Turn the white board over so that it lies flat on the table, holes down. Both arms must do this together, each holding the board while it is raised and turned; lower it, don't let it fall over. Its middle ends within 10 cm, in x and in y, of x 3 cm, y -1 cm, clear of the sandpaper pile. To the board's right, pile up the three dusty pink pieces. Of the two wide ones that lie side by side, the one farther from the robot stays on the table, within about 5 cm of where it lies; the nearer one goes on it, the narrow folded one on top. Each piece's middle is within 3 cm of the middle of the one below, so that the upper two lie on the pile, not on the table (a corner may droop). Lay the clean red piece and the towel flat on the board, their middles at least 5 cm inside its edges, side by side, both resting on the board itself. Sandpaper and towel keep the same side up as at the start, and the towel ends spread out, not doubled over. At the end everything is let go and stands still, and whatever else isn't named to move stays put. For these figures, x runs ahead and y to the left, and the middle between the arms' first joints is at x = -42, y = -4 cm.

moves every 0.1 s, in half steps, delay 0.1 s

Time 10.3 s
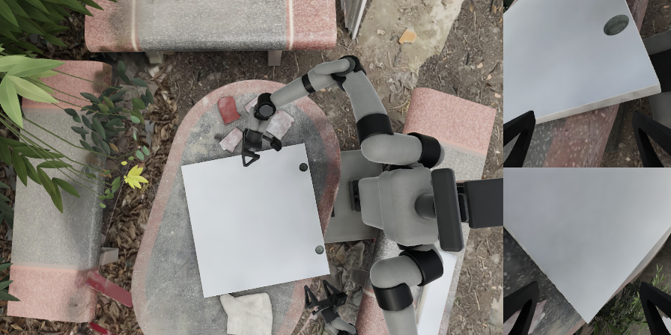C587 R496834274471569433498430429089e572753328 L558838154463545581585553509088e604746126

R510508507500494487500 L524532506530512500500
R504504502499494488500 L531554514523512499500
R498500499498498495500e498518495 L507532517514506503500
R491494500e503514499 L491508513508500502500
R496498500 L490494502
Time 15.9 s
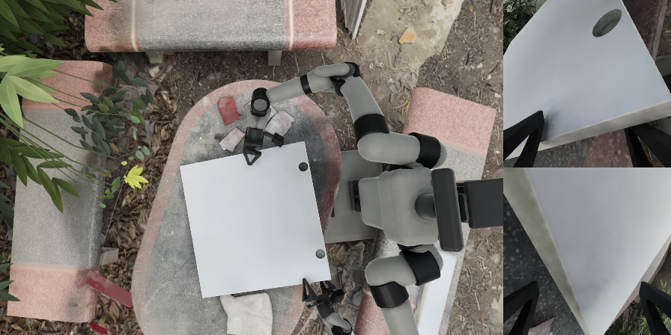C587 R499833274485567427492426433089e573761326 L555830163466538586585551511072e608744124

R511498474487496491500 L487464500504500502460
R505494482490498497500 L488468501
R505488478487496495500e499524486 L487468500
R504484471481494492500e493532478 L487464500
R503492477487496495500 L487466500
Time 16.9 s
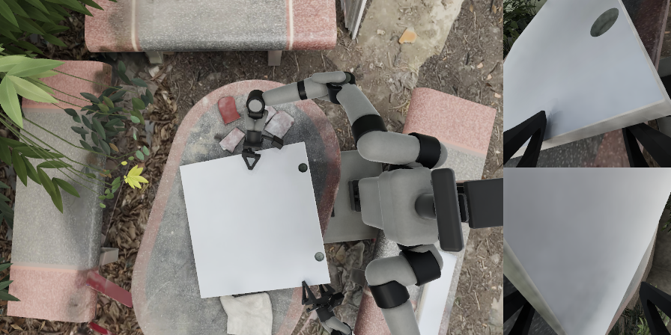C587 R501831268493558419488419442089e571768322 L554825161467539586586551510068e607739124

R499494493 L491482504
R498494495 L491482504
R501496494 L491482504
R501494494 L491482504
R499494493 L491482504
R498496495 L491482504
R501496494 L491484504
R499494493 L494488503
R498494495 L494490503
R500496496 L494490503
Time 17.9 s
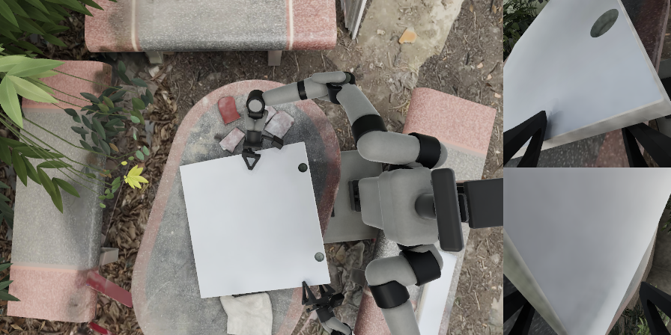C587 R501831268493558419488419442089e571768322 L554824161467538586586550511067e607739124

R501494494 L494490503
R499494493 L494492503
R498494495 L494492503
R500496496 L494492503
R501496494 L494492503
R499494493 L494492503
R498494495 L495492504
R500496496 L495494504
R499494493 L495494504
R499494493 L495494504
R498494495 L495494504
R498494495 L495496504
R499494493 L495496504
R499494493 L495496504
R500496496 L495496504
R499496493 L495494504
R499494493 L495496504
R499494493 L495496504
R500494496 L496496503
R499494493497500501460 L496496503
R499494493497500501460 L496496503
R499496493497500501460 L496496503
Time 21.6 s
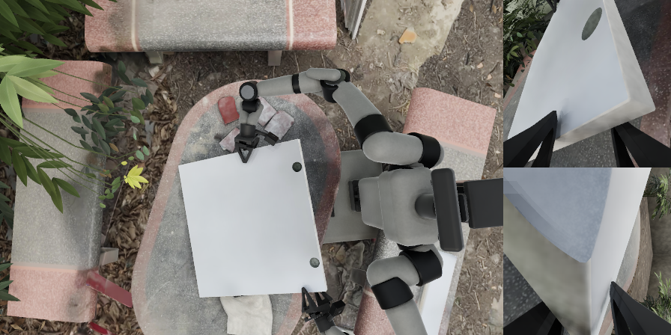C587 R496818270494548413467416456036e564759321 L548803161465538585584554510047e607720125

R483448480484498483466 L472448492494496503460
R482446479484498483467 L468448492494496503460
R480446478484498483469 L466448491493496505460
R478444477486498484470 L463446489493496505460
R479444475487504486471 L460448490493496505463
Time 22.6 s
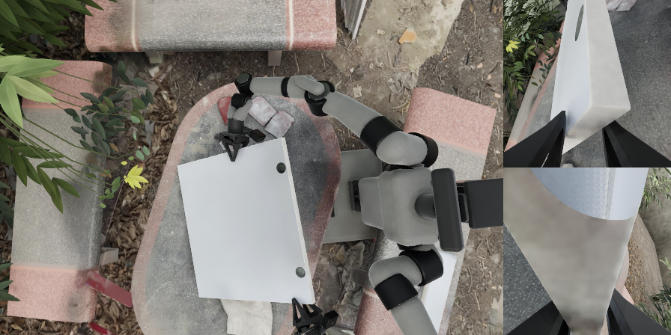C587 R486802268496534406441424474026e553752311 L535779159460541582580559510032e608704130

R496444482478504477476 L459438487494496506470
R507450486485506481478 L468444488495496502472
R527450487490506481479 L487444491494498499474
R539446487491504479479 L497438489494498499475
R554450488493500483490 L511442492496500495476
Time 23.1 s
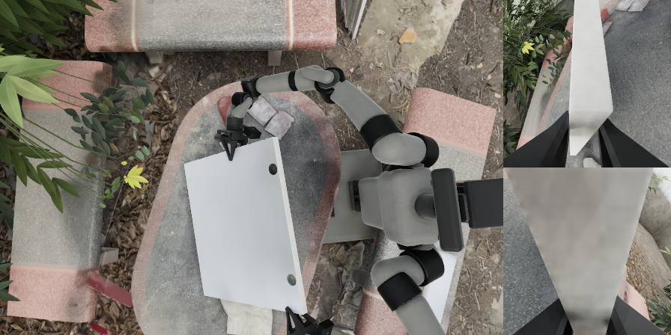C587 R487792268494524403424436489022e561749320 L529765157458543580579560509024e611697134

R560454489493500483490 L520448492497498489478
R567456488493498483490e547444539 L528456494499498486479
R570458487494498486490 L531458494499498486479e522460535
R573462487491498486490 L535464494499498486490e526466532
R572460488492498485490 L534464495497500485490
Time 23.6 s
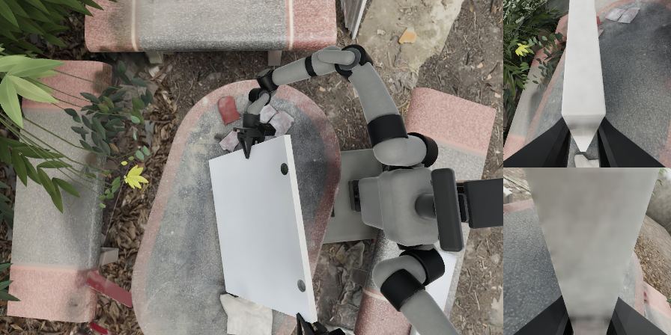C587 R502785269497524403415449490021e572734329 L536753156464548580586551508022e615686142

R572460488492498485490 L534464495497500485490
R575460486491498486490 L537464495497498485490
R547468484492500494490 L521476495498498492490
R547468484492500494490 L521478495498498492490
R557466487492500489490 L528474494499500488490
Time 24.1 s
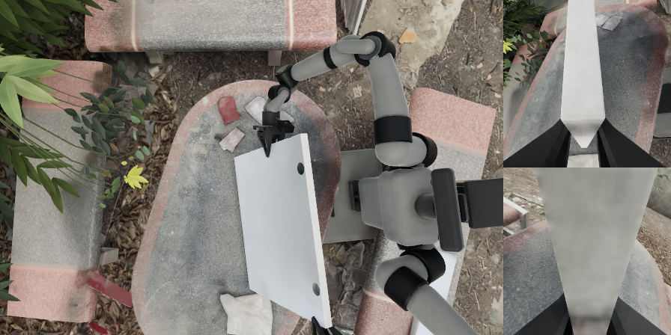C587 R517780270500523403409459491021e583723333 L545747156471553580591540507022e620679150

R549468485490500493490 L522480496499500493490e528492515
R545468488490500493490 L522480498498500492490e529494513
R558470488490500488490 L530478495499500488490
R547468484490500493490 L522482496500500491490
R547470489491502491490 L522484496498500490490
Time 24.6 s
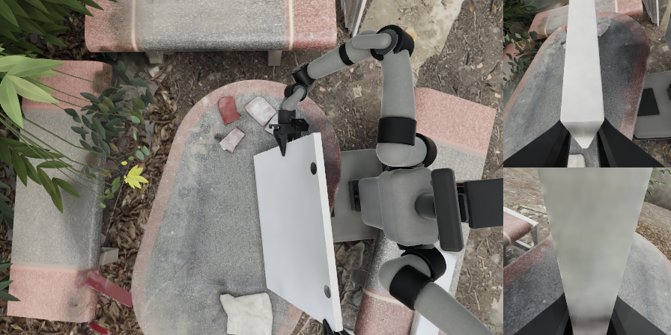C587 R531778270501522402405469492021e591715333 L552742156477555581595531506022e625677154

R558472488491502486490 L527480496499500486490
R547470484491502491490 L524484497499500488490
R541472488493502492490 L520486497499498488490
R545474488492500489490 L520486497499498486490
R544472485491500491490 L522486498499500486490e529502509
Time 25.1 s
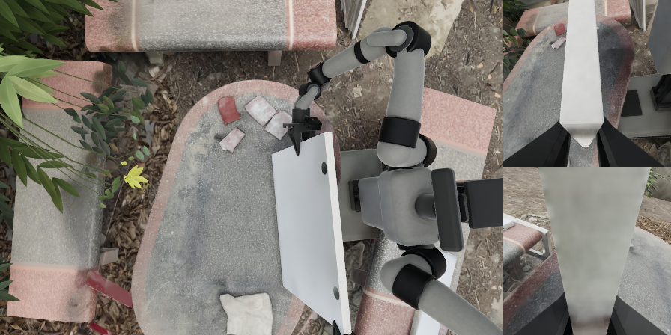C587 R542776271502522402402479493021e598709333 L558739156483557581597522505022e628676157

R534478486493502492490 L515492497499498488490e529506502
R528482485493502492490 L512494495498498490490
R526484485493502492490 L510498494499500488490
R524488485492502494490 L509500496501500489490
R519490485492500494490 L507498495500500491490
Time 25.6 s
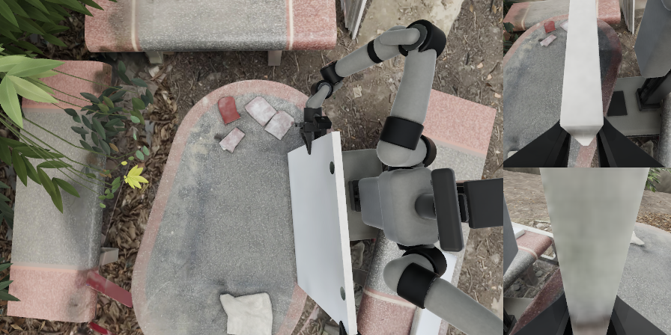C587 R550775271503521402401487494021e604705331 L562738156488558581599513505021e633676159

R517490484493500492490 L505498496500498491490e514506496
R517492484493500492490 L505498496498498490490e514508494
R517494484495500493490 L503500495498500490490
R516494486495500493490 L505504496500500491490
R519496485493500492490 L505504496500500491490
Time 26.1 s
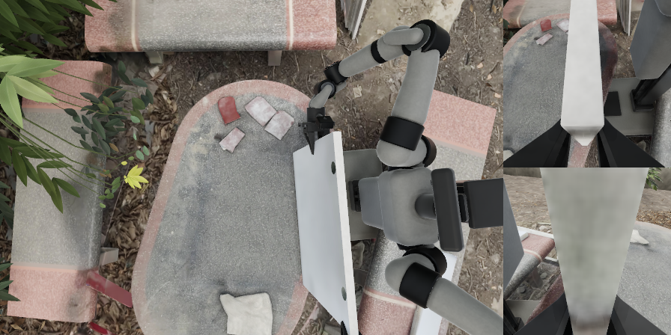C587 R552775271503521402401491495021e605704331 L563738156491559581599509505021e634676159

R518498487493500492490 L505502496500500491490
R515496485494500494490 L503502495500500491490
R512496486496500495490 L503502495499500493490e507506495
R510496485496500495490 L503502495499498493490e507506495
R510496485495500497490 L503502495
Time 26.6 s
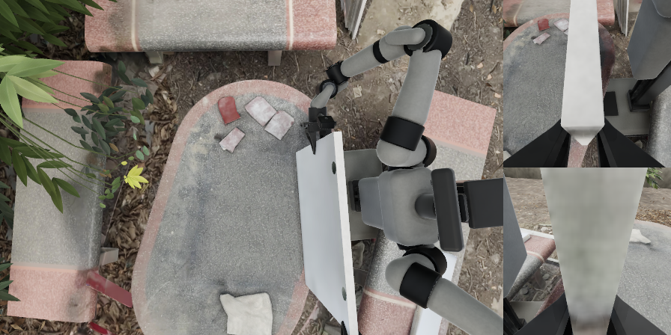C587 R554775271503521402400493495021e606703330 L563738156492559581600507505021e634677158

R510496485495500497490 L505504496
R510496485495500497490 L503504495
R508496484495500497490 L503504495
R508496484493500496490 L503504495
R507496486493500496490 L503504495
R508496484495500497490 L503504495
R508496484495500497490 L503504495
R508496484495500497490 L503504495
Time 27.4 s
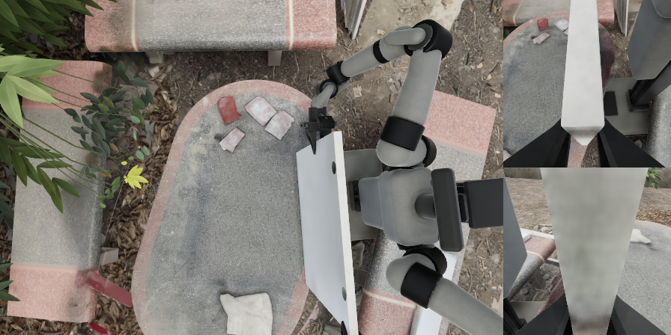C587 R554775271503521402400493495021e606703330 L563737156492559580600507505021e635677158

R507496486495500497490 L503504495
R509496487495500497490 L503504495500500496540
R508496484495500497490 L505504496499500497540
R507496486495500497490 L502504496498500499539
R507496486495500497490 L502506496499498497518
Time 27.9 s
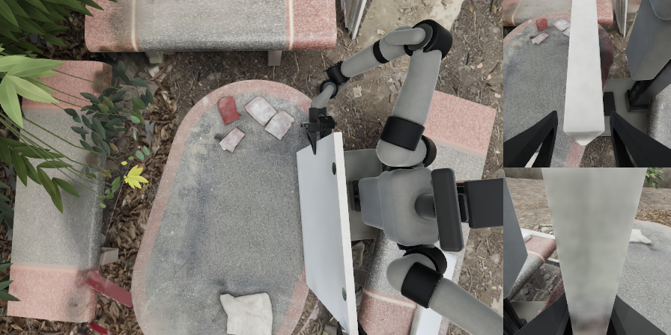C587 R554775271504521402400493495021e606703330 L563737156493559581600506504054e636677158

R507496486495500497490 L502508496
R507496486495500497490 L500508496
R507496486495500497490 L500508496
R507496486495500497490 L502508496
R507496486495500497490 L497526496511480501500
R507496486495500497490 L494544499520462504500
R507496486495500497490 L496560500531454505500
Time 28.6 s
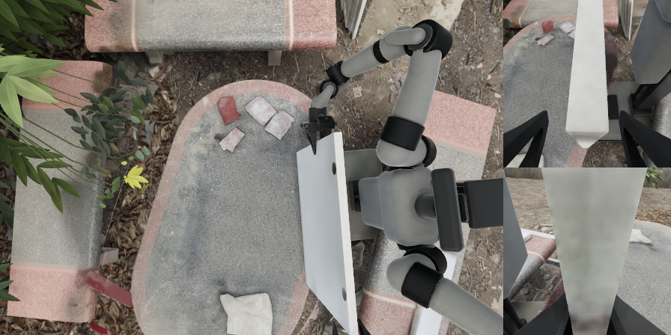C587 R554775271504521402400493495021e606703330 L562739156485554583599507513065e636678158

R507496486495500497490 L494564499530458507500
R507496486495500497490 L495578502536464510500e487538452
R507496486495500497490 L494586511540472514500e475558428
R507496486495500497490 L496604512538478513500
R507496486495500497490 L493612512532480512500
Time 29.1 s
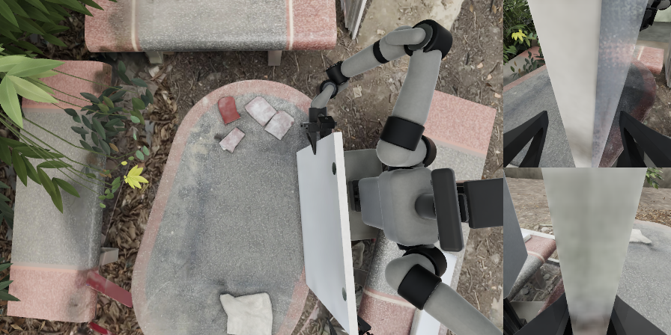C587 R554775271504521402400493495021e606703330 L560754157453524585588509547065e633686150

R507496486495500497490 L498624517526484507500
R507496486495500497490 L499624520520488504500
R507496486495500497490 L502600517513488500500
R507496486495500497490 L508578515510486498500
R507496486495500497490 L511542508504492497500
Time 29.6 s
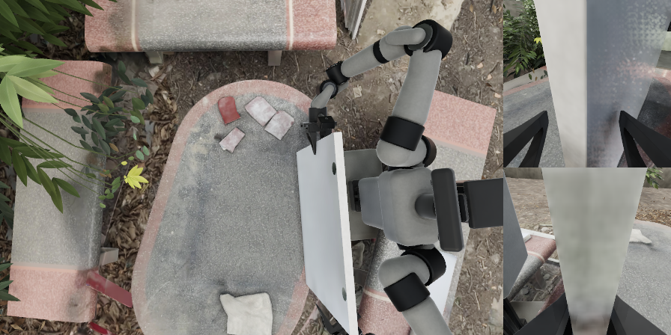C587 R554775271504521402400493495021e606703330 L557778160439505579579507560065e619707132

R507496486495500497490 L512522504
R507496486495500497490 L513512505
R507496486495500497490 L513510505
R507496486495500497490 L512510504
R507496486495500497490 L512510504
R507496486495500497490 L512510504
R507496486495500497490 L512510504
R507496486495500497490 L512510502
R507496486495500497490 L513510505
R507496486495500497490 L512510504
R507496486495500497490 L512510504
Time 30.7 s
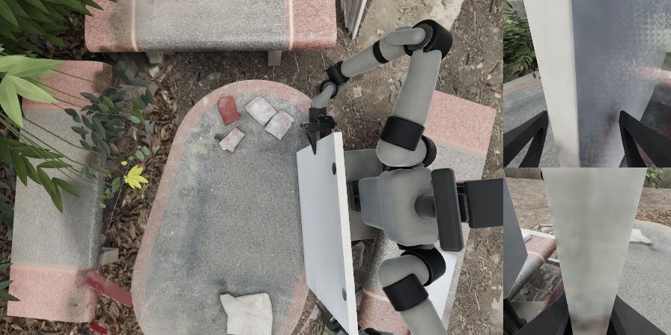C587 R554775271504521402400493495021e606703330 L557781160437504578578507563065e617710131

R507496486495500497490 L512510502
R507496486495500497490 L512508502501500498460
R507496486495500497490 L512510502501500498460
R507496486495500497490 L511510501502498496460
R507498488 L507508499501498498460
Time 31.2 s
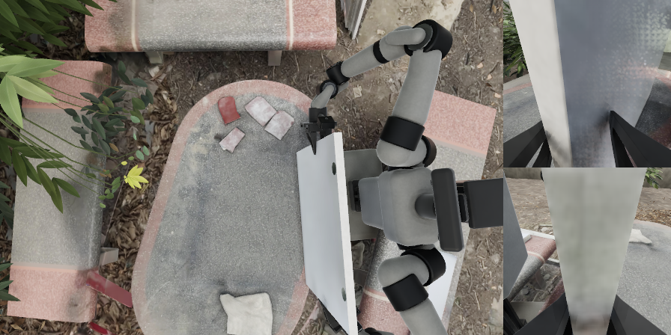C587 R554775271504521402400493495021e606703330 L557781161438504579579507561046e617710131

R507498488495500497490 L507508499501498498460
R507496488 L507510499500498496460
R485498494495500493490 L492510498501498489490
R464500499496500486490 L477510497501498485490
R441500496497504480490 L457512495501498476490
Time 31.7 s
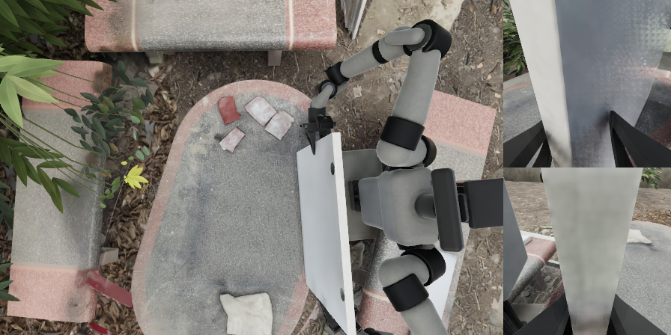C587 R552775271504519402400496495021e605704331 L556781161439506579579505561046e618709131

R430500495498508474490 L446512494502496471490
R426504495496516473490 L444514495506494472490
R429506494492524473490 L446516494509494475490
R433510494491530475490 L450518496513492480490
R430512495490536476490 L450518496514488482490
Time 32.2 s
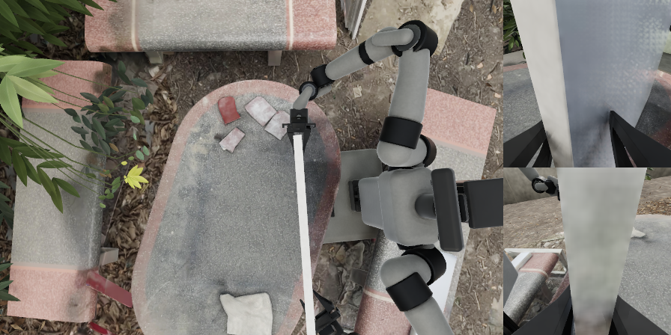C587 R537775270498515401401516504024e600708332 L542782160441515579578487561046e618706132

R435514495491538479476 L454520498514488487490
R438516494490538481474 L455522499515488488490
R438518494491540484473 L455524499515488488490
R438518494492540485470 L454526501515490488490
R438522492491542486468 L453528502517488489490
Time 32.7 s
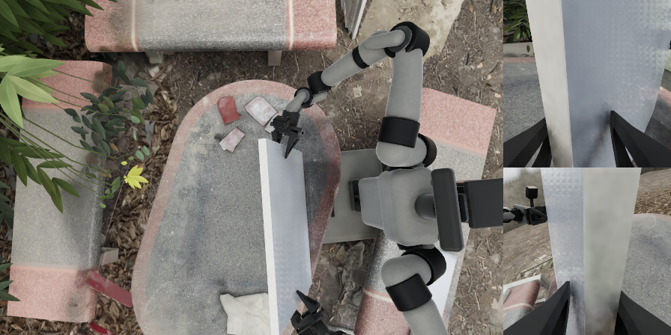C587 R522778269472511405410532530034e596711333 L530785159437514577572473564047e615711130

R442522490491540486466 L452530504516488491490
R440526489491540486464 L450534505515488488490
R439528486493538487462 L447536506515488488490
R439534483491530486460 L446542508515488485490
R440536482491520486460 L445544509516488483490
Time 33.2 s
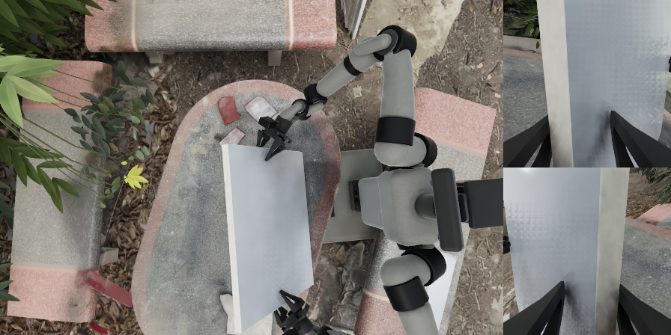C587 R507786270443512419430544556043e591717334 L518792157432512572562458566048e609719127

R449526480492512489460 L451534510511492488490
R446520478495506488460 L447524510508494489490
R435514477495504488490 L438518510505498487490
R433508478494504490490 L437514512506498489490
R435508477495500488490 L436514514504498488490
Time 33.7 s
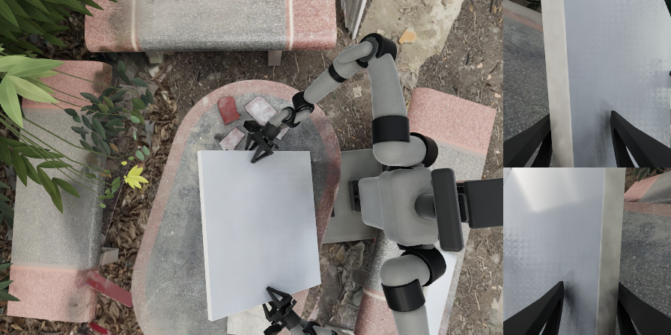C587 R497801270438523425447558562044e582727333 L509806156431522569547441566048e603728126

R433512478497500485490 L434516513503500486490
R437506478497498489490 L437510512502500488490
R438504476496498491490 L439508508501500489490
R433510476498498487490 L434512508502500488490
R442494476497500494490 L442498508503500495490
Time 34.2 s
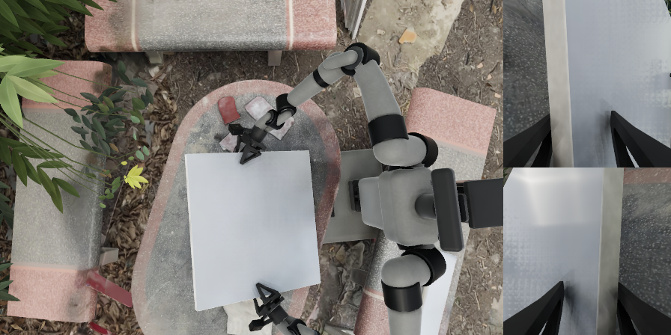C587 R488816270444538426462567563044e574735330 L502819156436536568531431565048e595736127

R445492475496500495490 L443496509502500496490
R440500477495500493490 L440502507499502493490
R440508477494500490490 L439508508500502491490
R444506477496500491490 L443506509499502493490
R448500479495500493490 L449504507500502496490
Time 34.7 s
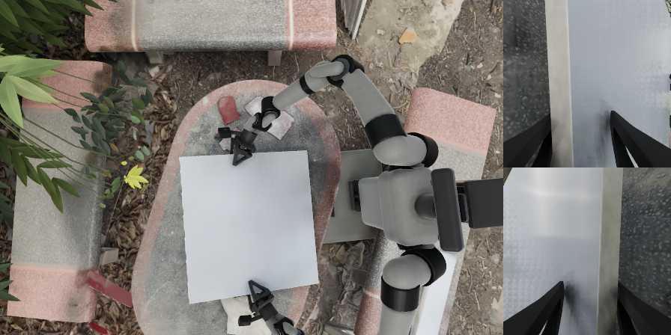C587 R483828270452548427475572564044e567743325 L497830156444546569517425564048e587745131

R449498480495500493490 L452500506500502496490
R450496483495500493490 L457498504500502496490
R451496485496500495490 L464498504500502496490
R454494489495500497490 L470498502500502496490
R454494494495502497490 L474498502501502498490
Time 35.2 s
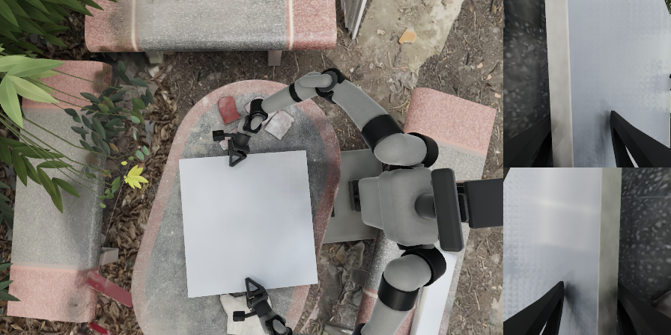C587 R480840270461556427487575565044e560750318 L495840156451554569505423564048e580751136

R455480494495502502490 L471486503
R456478497495502504490 L474486502501502503490
R500500500500500500490 L500500500500500500490
R500500500500500500460 L500500500500500500490
R491482495501500503460
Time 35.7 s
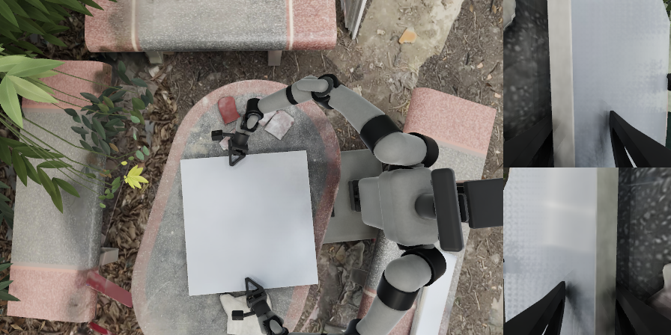C587 R481842270465556425492578562041e558752315 L495842156454555570502422563046e577753138

R494484499501500503460
R494484494e501490503 L496498498
R490476493513500505536 L495492502486500501531
R490468488525500504536 L497488505475500500531
R489468487531498505532 L494484506466502500528
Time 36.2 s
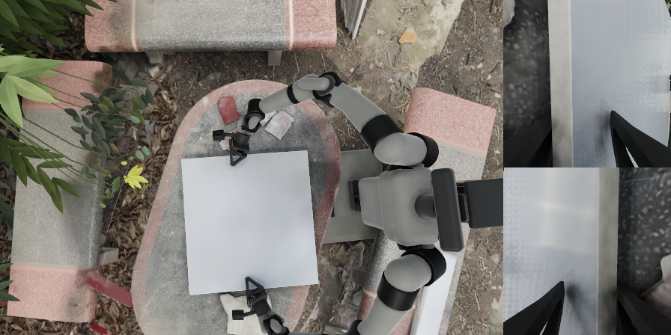C587 R482842270464561429492574567054e559751316 L495841157455558568501425566058e578752137

R487478500533500506512 L498496492463500501508
R486486509533500506500 L498502483463498501500
R485486510531500505500 L497500480467498503500
R484480509522500505500 L495496475474498502500
R493490512519500503500 L496492478481498501500
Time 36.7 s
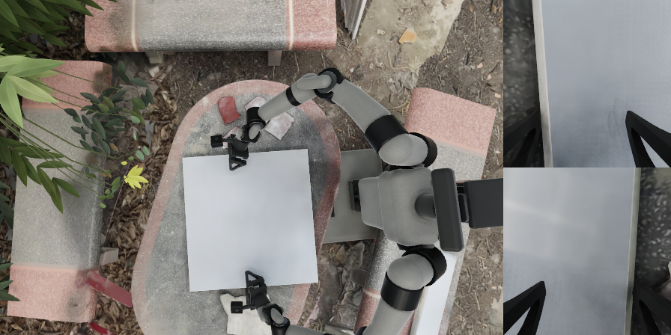C587 R480838270462576447490554584077e559744317 L494840158455574550502445583077e579745135

R506486514512500499500 L507488483488498498500
R509472514505500498500 L517484484493500496500
R502444513 L523466483496500495500
R500428518 L519444485496498495500
R502454513 L516468486496498495500
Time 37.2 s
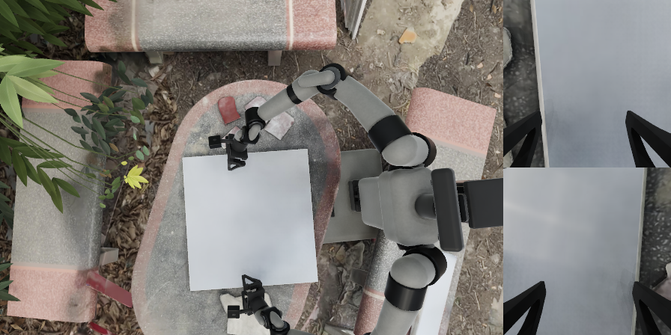C587 R479829270462578450489550586077e559739318 L492829156453576546503450586077e581739133

R503488511 L516502486496498495500
R508510511 L523526492498498492500
R510512512 L524528490498498492500
R510512510 L524528490498500495500
R510512510 L521526491498500495500
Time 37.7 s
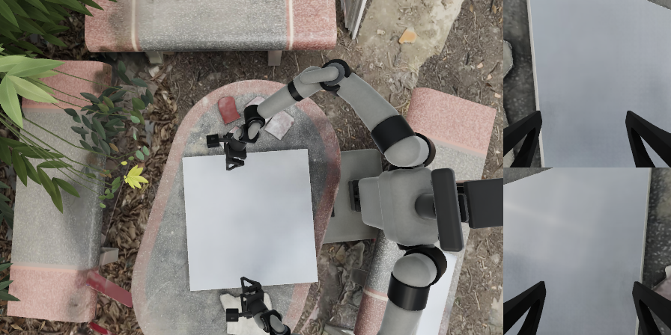C587 R478823270461577450488550586077e560735319 L491824156453575545504450587077e582735133

R510512512 L521526491498498495500
R510512512 L519526490497498494500
R510512512 L522526489497498494500
R510512512 L519526490498498495500
R510512512 L519526490497498494500
R510512510 L521526491497500494500
R510512510 L521526491498498495500
R507508508 L521526491498498495500
R505506507 L519526490497498494500
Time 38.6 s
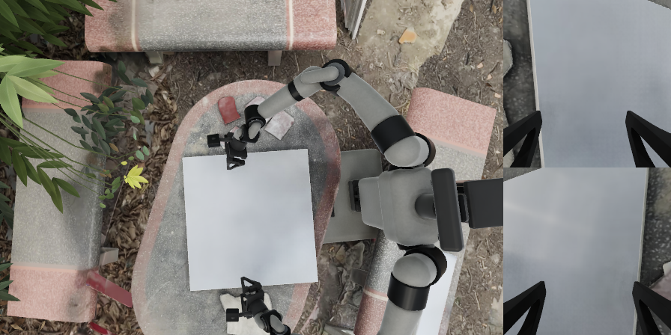C587 R479824271461578451488549586077e560735320 L491824156453575546504450586077e582735133

R503506506 L521526491497500494500
R504504505 L519524490498500495500
R501502503 L519524490498498495500
R501504503 L519524490498498495500
L520524492497500494500
R501502503 L520524492497500494500
R501502503 L520526492498500495500
L520526492
R501502503 L518524491498498495500
L518524491498498495500
L519524490496498495500
R496504550512494502483 L519528481486500488483
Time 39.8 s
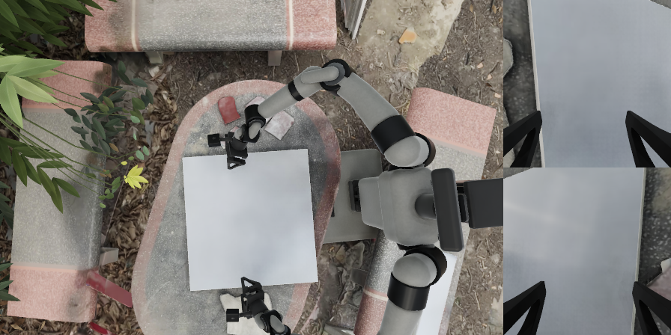C587 R479825271462578451489549587077e560735320 L492824156453575546503450586077e582735133

R491506595523490503483 L520534467474500481483
R485502626527488505492 L515532463467502480492
R481492621525488509500 L512528473469504481500
R481492612525486509500 L515530472468502479500
R482494611524486506500 L515532467467502480500
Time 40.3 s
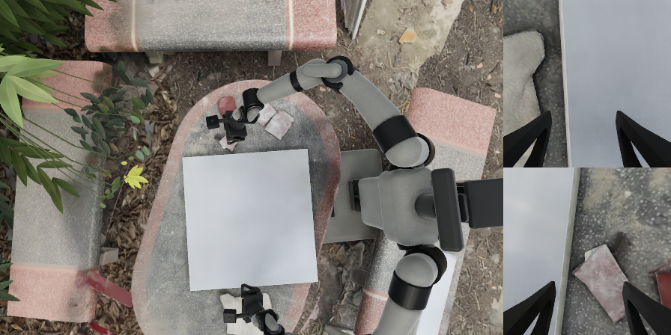C587 R478828296463586465480529594059e561732321 L492826149462588529498468595058e578735135

R484494611524486506500 L514532469467502480500
R481494612525486509500 L516534470468502479500
R478492606523486508500 L515540472472502481500
R477494608523488508500 L513544475474504484500
R479516573517490507500 L516552479480502487500
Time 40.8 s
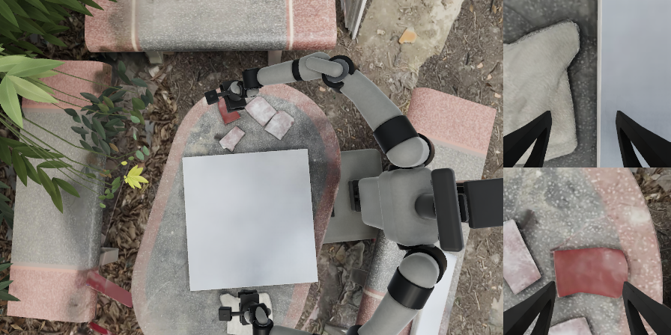C587 R477830328464592484469505595059e561732320 L492831143475597507496491600058e571737140

R478538529505492507500 L517556482483502489500
R488536496499494502500 L518544487489502492500e483514520
R492516485 L520530492493500492500e492506511
R486492488e502506505 L512516495
R485486490e503502506 L506510497
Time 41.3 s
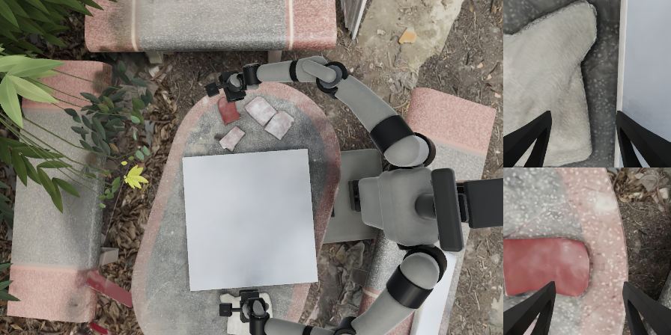C587 R476836336463592489466498594059e559737318 L494837140480598499498501600058e567740144

R489492487495498504500 L513514493
L513514493
R497496501 L513514493
R493494496 L513514493
R493494496 L513514493
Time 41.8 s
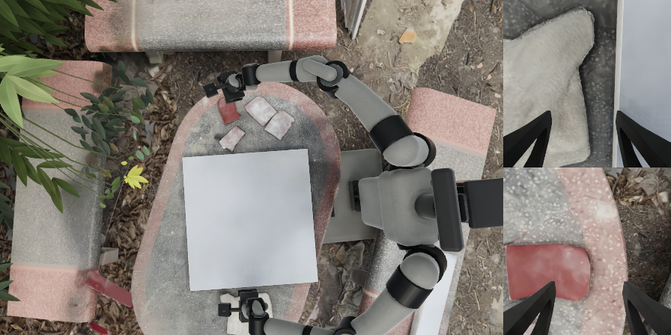C587 R475835335462592488465498594059e559737319 L493837141480598499497501600058e567739144

R493494496 L513514493
R494494494 L512512495
R494494494 L510512498
R492494494 L508508498
R490494493 L505506498
R490494493 L505506498
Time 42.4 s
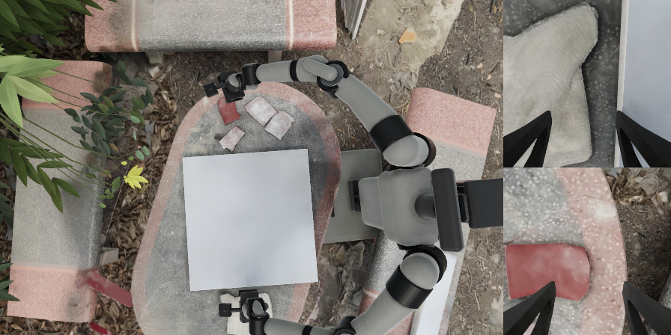C587 R475835335462592488465498594059e559737319 L494838140480598498497501600058e567740144

R492494494 L505506498
R492494494 L505506498
R492494494 L505506498
R492494494 L505506498
R492494494 L505504498
R492494494 L503502499
R492494494
R494496494
R494496494
R496496495
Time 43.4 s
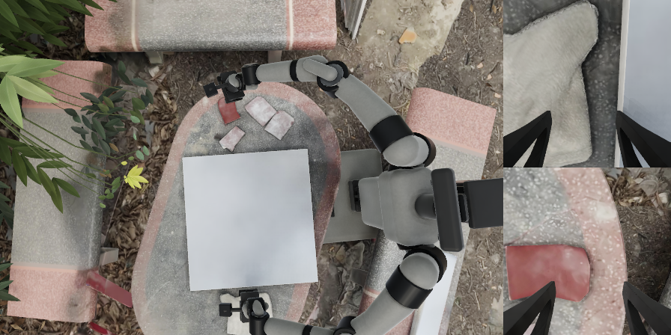C587 R474835335462592487465498594059e559737319 L494838140481598498497501600058e567740145

R495496497
R496496498
R496496498
R496496498
R496498498
R496498498
R496496498
R496498498
R496498498
R497498501
R497498501
R494520499500502500479 L497514496503504504481
R491542500498502499479 L493526496504506505481
R497554496498500499488 L495536497504504505490
R503552490 L495538504
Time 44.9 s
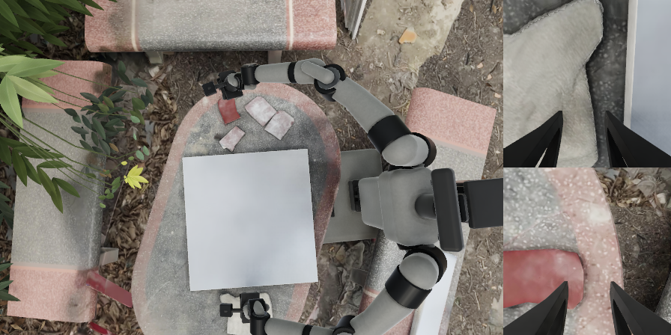C587 R473838336461591488466498594036e557740317 L495841138480598499499501600038e566741145

R501534494 L491528509
R499522497 L489520508
R499512497 L490508506
R499506497 L495506509
L498506508
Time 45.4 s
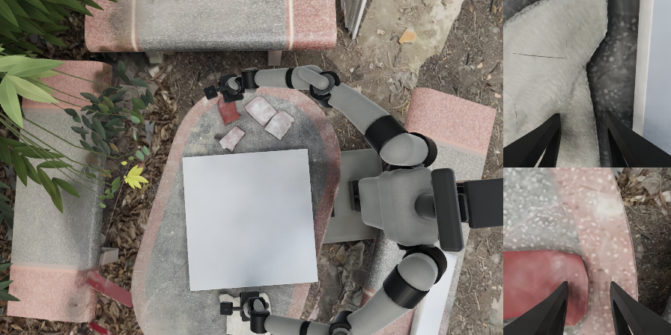C587 R473845335461591487466499594037e555745314 L494846138480598498499501600039e565745147

L498506508
L498506508
L498506508
L498506508
L498504508
L498504508
L500504504
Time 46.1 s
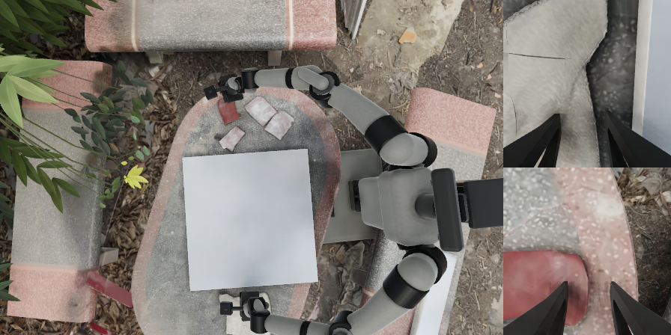C587 R473845335461591487466499594037e555745314 L494846138479598499499501600039e565745147

L500504504
L499504506
L499504506
L500504504
L502504505
L502502505
L500502504
hold
L501504503
L502504505
R500500500500500500463 L502502505500500500461
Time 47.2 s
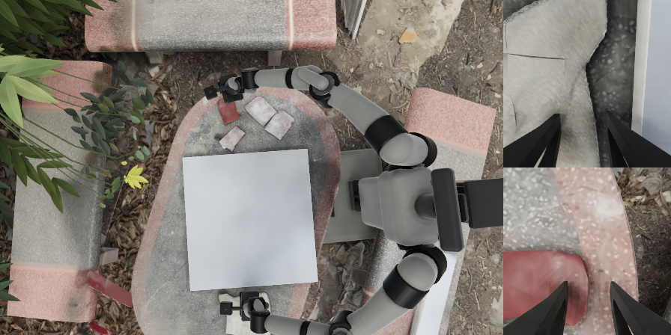C587 R473845335461591487466499594037e555745314 L493846139479598499500501600039e565745147

R500500500500500500463 L501502503500500500461
R503500504501500498477 L502502501500500500470
R504502505501500498492 L502502501500500500470
R503502504501502498492 L502502501500500500470
R503500504501502498492
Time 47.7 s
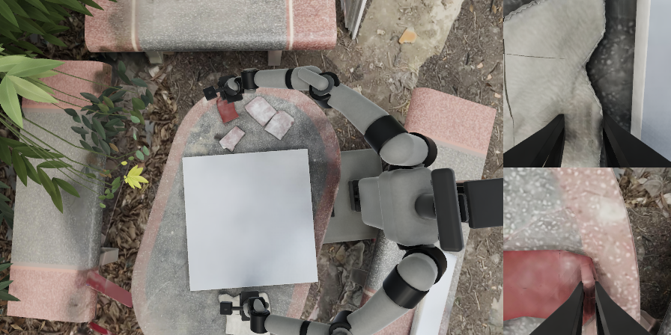C587 R473845334461591486465499594009e555745314 L493846139478598499500500600031e565745146

R504484500 L501492498
R506468497 L501482498
R507446488 L501470494
R506424494 L502462488
R501440503 L500466479
